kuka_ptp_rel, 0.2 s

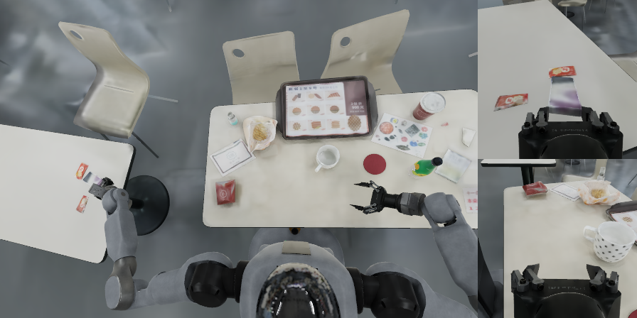R joints -108 29 47 115 24 -5 -60, 275 -222 115, 20 76 -62, 97 -26 0, 79. L joints 108 -30 -62 -74 -90 17 -38, 301 903 88, 30 73 -62, 90 -43 -7, 52. Camera 145 8 1314, 22 18 -96, 4 -98 -18

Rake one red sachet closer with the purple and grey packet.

R: GRIP(80.3)
L: PTP_REL {A1 -5.43, A2 3.77, A3 4.76, A4 7.81, A5 -1.36, A6 1.77, A7 3.84}
L: GRIP(35.9)
